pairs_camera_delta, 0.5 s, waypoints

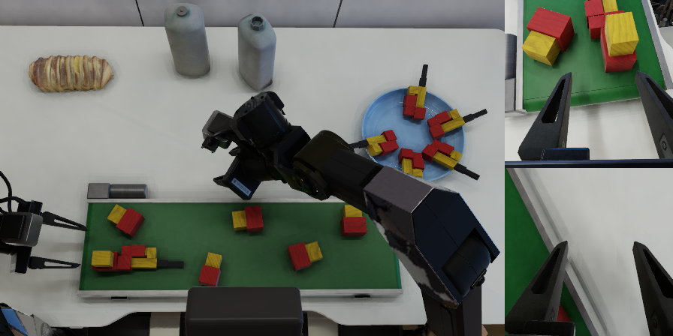R -42 -3 836, -57 6 82, 46 -80 38, 54. L -285 125 789, 82 25 51, -10 95 -31, 55. Camera 865, 2 -35 -94

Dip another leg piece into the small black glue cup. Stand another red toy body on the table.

R: position x=+158 y=-106 z=+42 rotation rx=-6.7 ry=+16.1 rz=+30.3 | L: position x=+18 y=-58 z=+25 rotation rx=+7.1 ry=+7.6 rz=+17.5 grip=+1
